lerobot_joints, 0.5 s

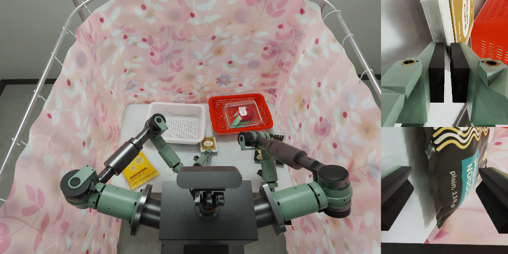R joints -35 110 -63 -119 -129 -127 -59, 293 -375 54, 81 -29 -51, 48 -18 86, 54. L joints 4 110 -162 101 -23 -95 -34, 367 -45 47, 75 -38 -54, 50 -21 84, 5. Camera -183 29 1303, 50 2 -87, 0 -100 -3
{"right_j1.pos": -35.0, "right_j2.pos": 110.4, "right_j3.pos": -62.8, "right_j4.pos": -118.9, "right_j5.pos": -129.3, "right_j6.pos": -126.8, "right_j7.pos": -59.5, "right_grip.pos": 72, "left_j1.pos": 3.9, "left_j2.pos": 110.1, "left_j3.pos": -161.6, "left_j4.pos": 100.7, "left_j5.pos": -23.3, "left_j6.pos": -94.6, "left_j7.pos": -33.9, "left_grip.pos": 6}

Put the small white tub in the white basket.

{"right_j1.pos": -35.0, "right_j2.pos": 110.4, "right_j3.pos": -62.8, "right_j4.pos": -118.9, "right_j5.pos": -129.3, "right_j6.pos": -126.8, "right_j7.pos": -59.5, "right_grip.pos": 75, "left_j1.pos": 3.6, "left_j2.pos": 102.4, "left_j3.pos": -157.9, "left_j4.pos": 121.4, "left_j5.pos": 4.5, "left_j6.pos": -101.0, "left_j7.pos": -56.7, "left_grip.pos": 0}
